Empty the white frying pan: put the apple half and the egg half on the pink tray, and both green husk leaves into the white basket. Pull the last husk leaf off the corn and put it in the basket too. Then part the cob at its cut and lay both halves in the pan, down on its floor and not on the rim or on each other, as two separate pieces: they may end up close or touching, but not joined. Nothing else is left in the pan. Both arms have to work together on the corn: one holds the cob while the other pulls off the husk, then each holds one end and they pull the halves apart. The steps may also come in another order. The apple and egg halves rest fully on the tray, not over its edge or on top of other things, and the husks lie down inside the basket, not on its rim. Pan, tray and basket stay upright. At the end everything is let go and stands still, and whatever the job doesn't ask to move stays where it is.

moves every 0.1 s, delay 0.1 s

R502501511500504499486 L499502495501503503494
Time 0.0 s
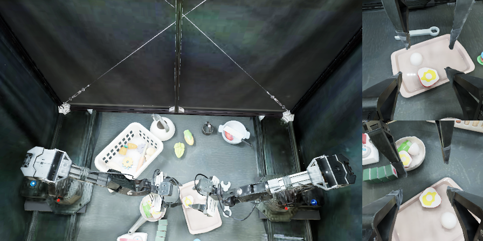C564 R517778300423564509524515596062 L509781303586551498496504400062

R505501522500508498486 L499505489503507505494
R505502535500513497493 L499506483504511507500
R503500540499515497500 L500503479505513508500
R501499534498513497500 L501501481505511507500
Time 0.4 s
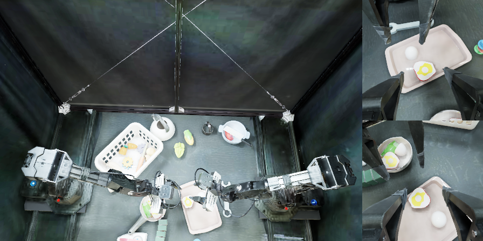C564 R519780310428567519536513592049 L507785300580560493485508401057

R498498534498514497500 L500500481505512507500
R495498536497515497500 L499499479506513507500
R495497533497514498500 L498499481505512506500
R494498534497514497500 L497498482506513506500
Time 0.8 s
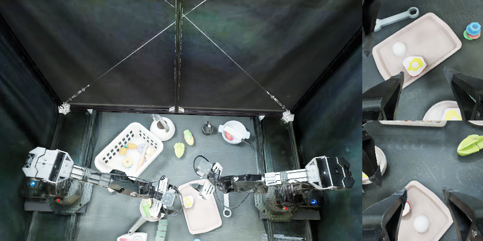C564 R519781323436571529552513584049 L505787295572568487470513405057

R494499536496514496500 L496497482506513507500
R494498532496512497500 L496497484505511507500
R495499534495514497500 L495497486506512507500
R495500536495514497500 L494497486507513507500
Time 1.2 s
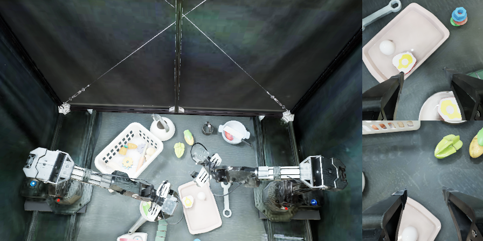C564 R519783334445576535564512576049 L503788291563576483458515411057

R495500532495512497500 L495497488506512506500
R496501533494513497500 L493496488506512507500
R496502535493513497500 L491496489507512508500
R496501532494512498500 L493496491506510507500
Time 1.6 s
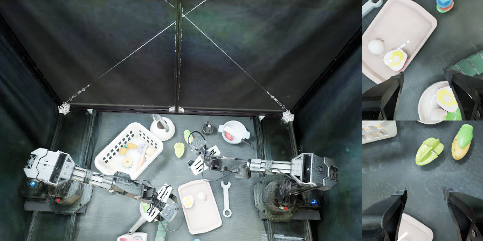C564 R519786347457582537577512563049 L498789289551584482442517420057

R497502533492512498500 L492497492506511507500
R496503535491512498500 L491498494507512508500
R496501532492511499500 L492497494506510507500
R498502534491511500500 L491498496506510508500
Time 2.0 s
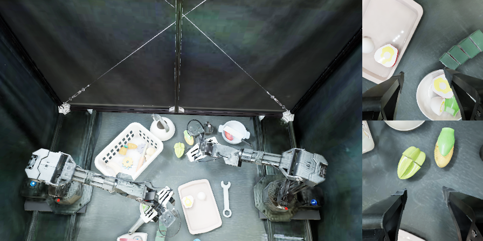C564 R520789359467588535586513550049 L494791288539591484431517430057

R497503535489511500500 L489499496507512510500
R497501531491510501500 L491498497506510508500
R496504527492508502500 L489499498507510509500
R494507523493506503500 L487500500508511512500
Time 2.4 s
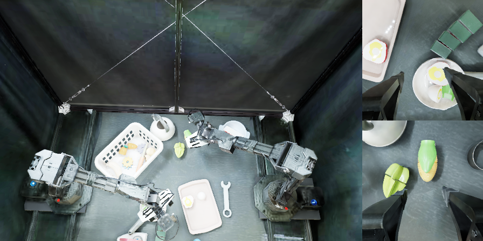C564 R521793370472592527591516538049 L490792288526596488421513440057

R493503516496504503500 L491499499506508508500
R494502511499503502500 L490499500506509509500
R491502505 L488499501507510511500
R491500503 L491499501506508509500
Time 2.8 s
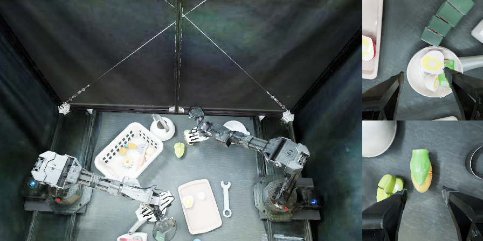C564 R521798374473593524592518534049 L484794290510599495414507450057

R491495502501500503500 L494501500504506506500
R492491502501500504500 L496503499503505505500
R493491501501500503500 L496503499503505505500
R493491501501500503500 L499500497502503502500
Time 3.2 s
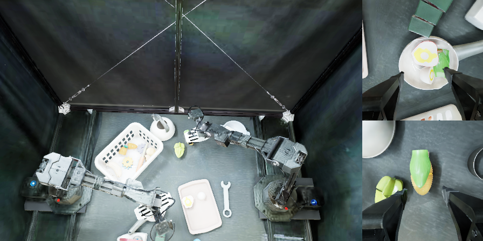C564 R521799374473593524592518534049 L482796292502600499411502455057

R493490501502500503500 L502500496
R493490501502500503500 L503501495
R494491502 L503504495
R494492501 L502505495
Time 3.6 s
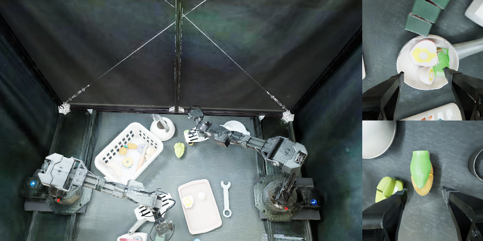C564 R521799374473593524592518534049 L482798292501600501410501457057

R494492501 L500505496
R494491501 L499503497
R494491501 L499501496
R495491500 L499500496
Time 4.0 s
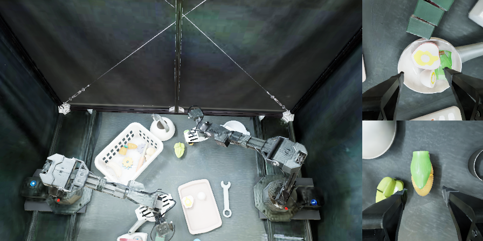C564 R521799374473593524592518534049 L482799292502600501410502457057

R495491500 L499499496
R495492500 L499499497
R494492501 L499499496
R495492500 L499499496
R495492500 L499499497
R495492500 L499499497
R495492500 L499499498
R495492500
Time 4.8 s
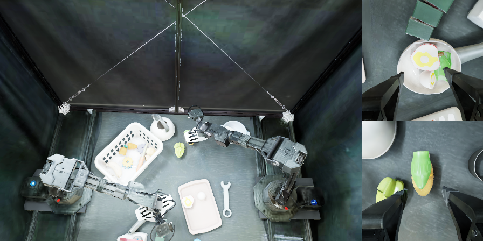C564 R521799374472593524592518534049 L482799291502600501410502457057

R495492500
R495492500
R495492500
R496492500
R497495500
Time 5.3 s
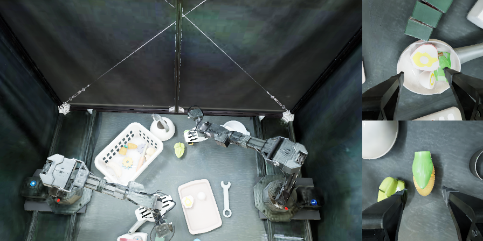C564 R520798374472593525592519534049 L482799291502600501410502457057

R498496501
R499497501
R499498501
R499498501
R499498501
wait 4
L500502500
L499505500
L498508501
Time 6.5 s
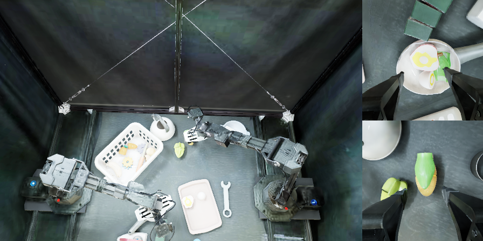C564 R519797374471592525592520534049 L482800291501600501410502457057

L499509501
L499510501
L499509501
L499511501
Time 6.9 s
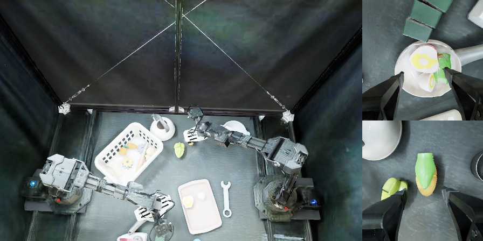C564 R519797374471592525592520534049 L481802291502600501410502457057

L499512501
L499514501
L499515501
L499515501
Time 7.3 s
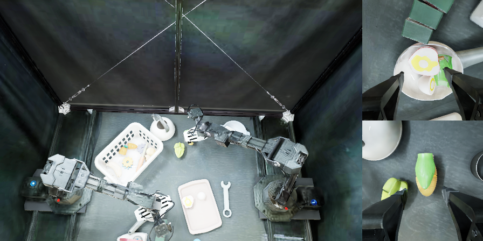C564 R519797374471592525592520534049 L481804291503600500410503457057

L499515501
L498513501
L498513501
L498514501
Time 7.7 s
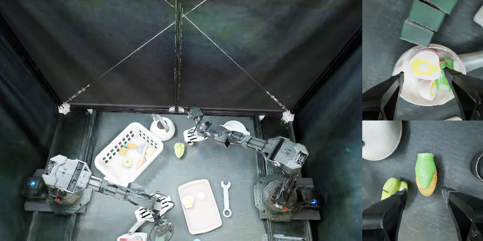C564 R519797374471592525592520534049 L481806291503600500410503457057

L499513501
L499511501
L499508501
L499507501
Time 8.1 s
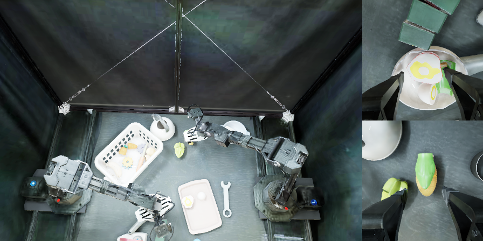C564 R519797374471592525592520534049 L481808291503600500410503457057

L499507501
L499506501
L499506501
L499506501
L499506501
L499506501
L499505501
L499503501
